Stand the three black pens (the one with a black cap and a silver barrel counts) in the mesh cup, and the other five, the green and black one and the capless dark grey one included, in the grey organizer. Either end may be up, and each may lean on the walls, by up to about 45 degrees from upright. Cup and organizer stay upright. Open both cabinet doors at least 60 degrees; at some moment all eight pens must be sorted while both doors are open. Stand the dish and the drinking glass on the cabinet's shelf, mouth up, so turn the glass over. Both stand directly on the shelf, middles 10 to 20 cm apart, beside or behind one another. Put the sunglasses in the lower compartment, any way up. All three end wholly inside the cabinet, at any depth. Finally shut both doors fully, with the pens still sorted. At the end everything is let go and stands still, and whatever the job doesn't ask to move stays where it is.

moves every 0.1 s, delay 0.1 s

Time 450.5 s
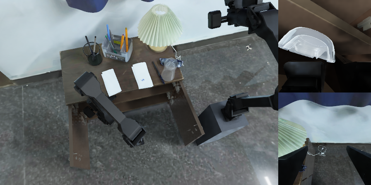C567 R582659410481565573597500525086 L438763355463561570422522441010

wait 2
L500502500
L499503500
L500505500
L501505500
L501504500
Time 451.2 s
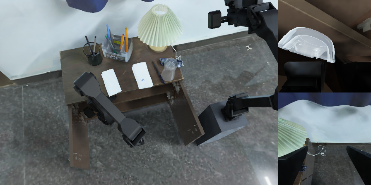C567 R582659410481565573597500525086 L438765355464561570423522441010

L500504500
L500504500
L500504500
L500503500
hold
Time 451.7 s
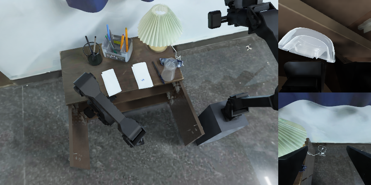C567 R582659410481565573597500525086 L438766356463560571423522441010

hold
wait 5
L500500500500500500531
L500500500500500500531
L502501499500501500527
L499499501501500500505
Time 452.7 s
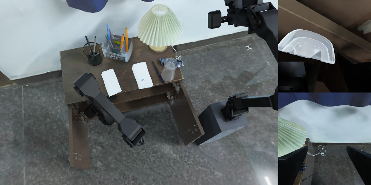C567 R582659410481565573597500525086 L438767356464561571422522441043

hold
hold
hold
hold
L502496497498499502500
L504492494496498503500
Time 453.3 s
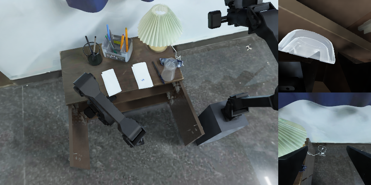C567 R582659410481565573597500525086 L438766355463561571422522441040

L505491491494496503500
L504492491494496503500
L505493490493496502500
L504493490493496502500
L505494489492495502500
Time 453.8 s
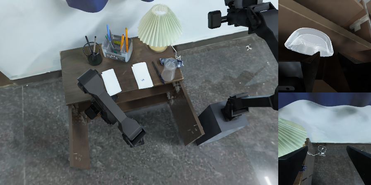C567 R582659410481565573597500525086 L441762351456566561425511435040

L504495488492495501500
L503497492495497500500
L503498493495497500500
L503498492494496500500
L503499491493496500500
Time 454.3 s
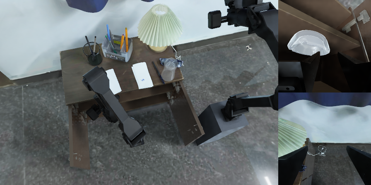C567 R582659410481565573597500525086 L442759347451571550430502429040

L502499491494497500500
L502499493494497500500
L502500492494497499500
L502500493495497499500
L501500494496497500500
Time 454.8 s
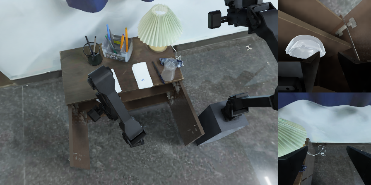C567 R582659410481565573597500525086 L443759343449576541433495426040

L501500495496497500500
L502501494495498499500
L501501494495498499500
L501501495496498500500
L501501496497498500500
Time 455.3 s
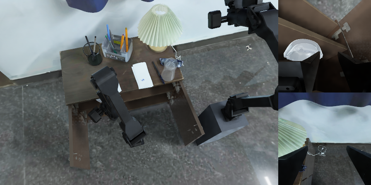C567 R582659410481565573597500525086 L444759341448579533436490424040

L501501496497497499500
L500501496496497499500
L500501495496498500500
L500501495496498500500
L501502495496498499500
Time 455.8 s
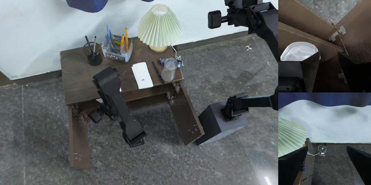C567 R582659410481565573597500525086 L444759339448581526439485423040

L501502495496498499500
L501501497
hold
hold
hold
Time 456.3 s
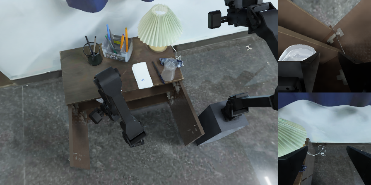C567 R582659410481565573597500525086 L445760337448582522440483422040

L497498491498497500500
L492494468495489498500
L492491438492481495500
L499490420490475493500
L510491417490474491500
L518493432492478492500
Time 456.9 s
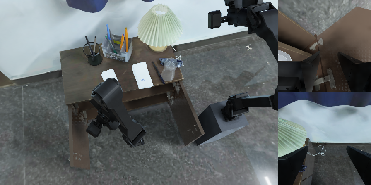C567 R582659410481565573597500525086 L444755309452588495466476409040

L517497456495485494500
L509499482498494497500
L502500496
hold
hold
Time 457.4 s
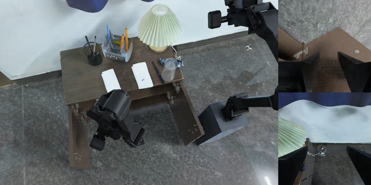C567 R582659410481565573597500525086 L448753299458589486477474406040

hold
L496498503501499501500
L484489512507497503500
L470475524514495507500
L461460532519492509500
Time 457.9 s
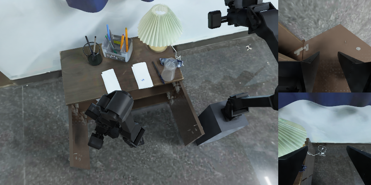C567 R582659410481565573597500525086 L444751302455589490479479404040

L458445535523491510500
L461432532524491511500
L469426526524493511500
L480428519521495509500
L490440513517496507500
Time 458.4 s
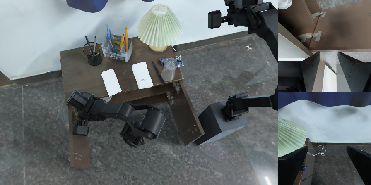C567 R582659410481565573597500525086 L425718318439577517494518402040

L497462508510498504500
L500484503505499502500
L501497500
hold
hold
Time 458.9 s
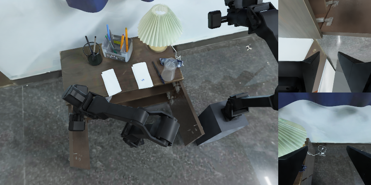C567 R582659410481565573597500525086 L424709319436573523496527404040

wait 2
L500500503499501499500
L502499510499504498500
L504497520498508497500
L508495529497513496500
L513493538495517496500
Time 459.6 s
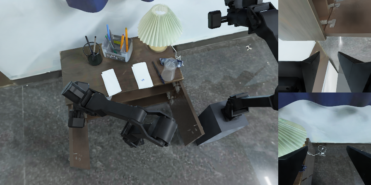C567 R582659410481565573597500525086 L426708326441576527488525404040

L519492545494520495500
L525491551493523494500
L532491554492525494500
L540491557491528494500
L550490557490530494500
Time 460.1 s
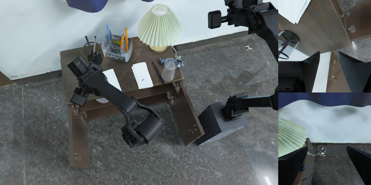C567 R582659410481565573597500525086 L439703351462585537452516414040

L559490554489532495500
L566490549488533496500
L573490543487533496500
L577491535487533497500
L581491527488533498500
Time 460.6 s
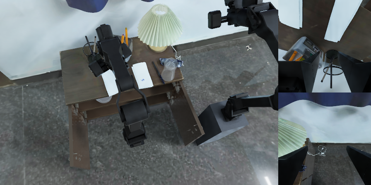C567 R582659410481565573597500525086 L472698375490594531413507451040

L582492518488533499500
L581492510488531500500
L577493501489529501500
L572493494490528502500
L565494489491526502500
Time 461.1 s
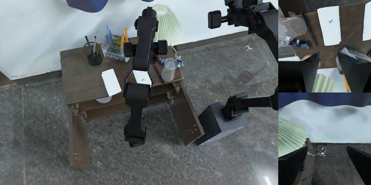C567 R582659410481565573597500525086 L507695379502599516400502497040

L556495486492522502500
L547496485493518502500
L538497486494515502500
L526497489496511501500
L515499493498507501500
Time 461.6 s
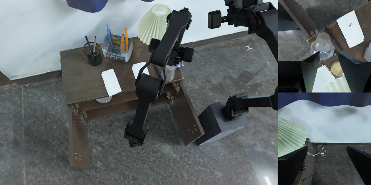C567 R582659410481565573597500525086 L532692373501600502405501532040

L506499497
hold
hold
hold
hold
L500500500500500500540
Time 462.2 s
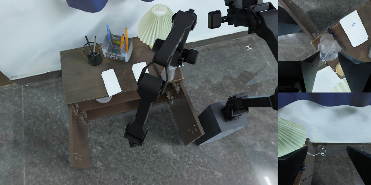C567 R582659410481565573597500525086 L534692372501600501406501535040

L500500500500500500540
L500500500500500500533
L500500500500500500512
hold
hold
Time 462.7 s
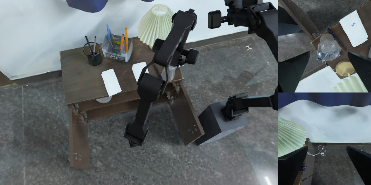C567 R582659410481565573597500525086 L534692372501600501406501535085

hold
L500505501
L501511502500499500500
L501514501
L500514501
L500513501
L501512500
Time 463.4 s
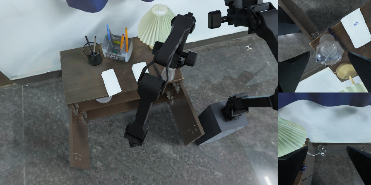C567 R582659410481565573597500525086 L534698372501600501406500534085

L500508499
L500507500
L500508500
L500509501
L500505500
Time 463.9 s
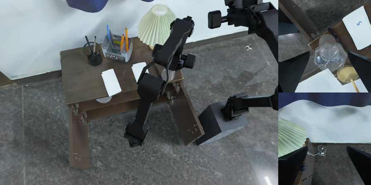C567 R582659410481565573597500525086 L534702372501600501406501534085

L500502500
hold
L500500500500499500460
L500500500500499500460
L500500500500500500460
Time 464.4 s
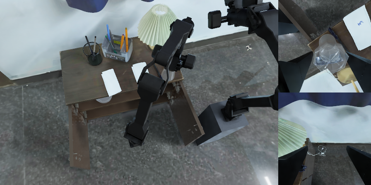C567 R582659410481565573597500525086 L534703372501600501406501534063

L500500500500500500460
L500500500500500500460
L500500500500500500460
L499497500
L500494500
L500489500
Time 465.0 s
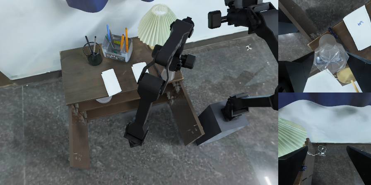C567 R582659410481565573597500525086 L534702373501600501406500533063

L501487499
L500486500
L500486500
L500491500
L501496500
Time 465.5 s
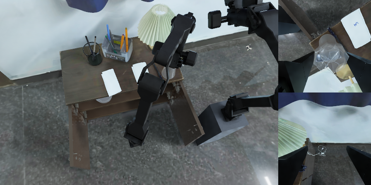C567 R582659410481565573597500525086 L534696372501600501406500534063

hold
hold
hold
L500495499502499498490
L497483496504496494490
L494468492507493489490
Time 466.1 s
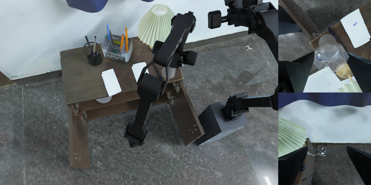C567 R582659410481565573597500525086 L534694372503600503405502532063

L492457488510490484490
L490450483513489481490
L489448478514490480490
L490451475514491480490
L491458475512493482490
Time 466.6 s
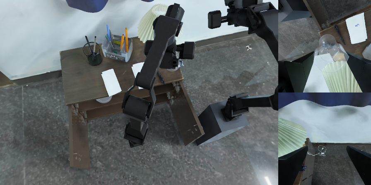C567 R582659410481565573597500525086 L528670363531591527405527518063

L493468479510495486490
L496480485506497492490
L499492494502499497490
L501498499
hold
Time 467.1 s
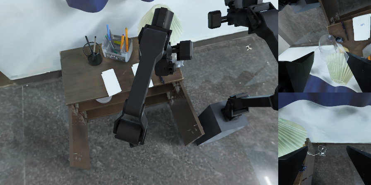C567 R582659410481565573597500525086 L527661357541584537409537516063

hold
hold
R497499498501499500500
R490497494505495501500
R481493487510489501500
R473490479515484502500
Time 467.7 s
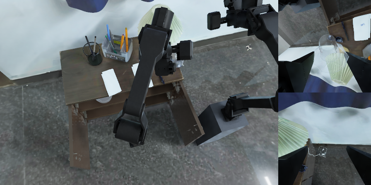C567 R578658408476560576595499531086 L527661357541583537409538516063

R467488470519481503500
R465489463522478504500
R465490457525476504500
R468491452527476505500
R472493449527477506500
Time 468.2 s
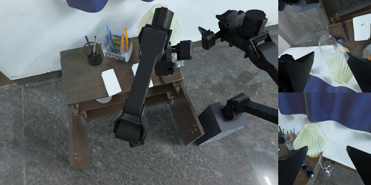C567 R563653392446530578579488559086 L527661357541583537409538516063

R477496448526478507500
R483498450525480507500
R488500454523483507500
R493502461520486506500
R496502471514490505500
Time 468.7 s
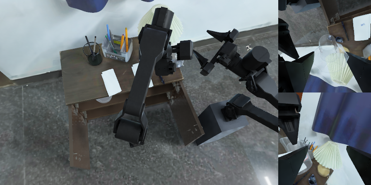C567 R552651366419489557557464574086 L527661357541583537409538516063

R498501482509494503500
R499501493504498502500
hold
hold
hold
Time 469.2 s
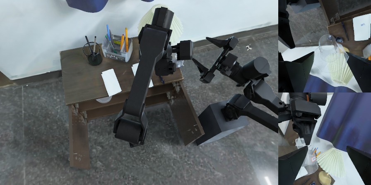C567 R552651361416482552554460574086 L527661357541583537409538516063

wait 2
R489518498500496495500
R471552490502488486500
R469561485503486485500
R483536490502491492500
R495510498500498498500
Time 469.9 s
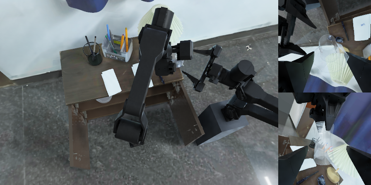C567 R543669357408495539536451579086 L527661357541583537409538516063

hold
hold
hold
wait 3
R495500503
R491498506
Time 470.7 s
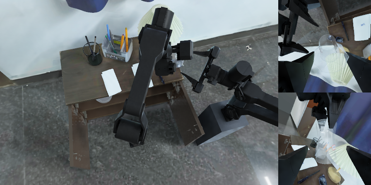C567 R542668357408494539537451579086 L527661357541583537409538516063

R493500505
R493501504
R492500504
R492500503
R493499503
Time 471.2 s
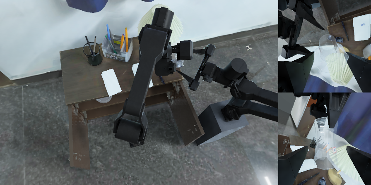C567 R538669360408494539537451579086 L527661357541583537409538516063

R492500503
R493499503
R494499502
R495499502
R495499502
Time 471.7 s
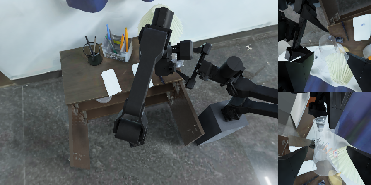C567 R535669361408495539536451579086 L527661357541583537409538516063

R495500502
R495499501
R496500501
R496499502
R496500502
